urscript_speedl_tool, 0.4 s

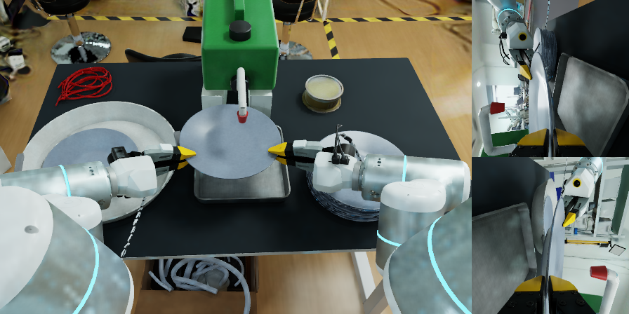R 97 723 602, -92 25 31, -24 -97 7, 3. L -97 721 587, 84 31 44, -27 95 -15, 4. Camera 845, 1 78 63, 100 -1 0

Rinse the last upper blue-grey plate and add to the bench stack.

speedl(in_tool([-0.005, -0.002, -0.019, 0.00, 0.00, 0.00]), a=5) # right
rq_move(255) # right
speedl(in_tool([0.011, -0.006, 0.017, 0.00, 0.00, 0.00]), a=5) # left
rq_move(255) # left
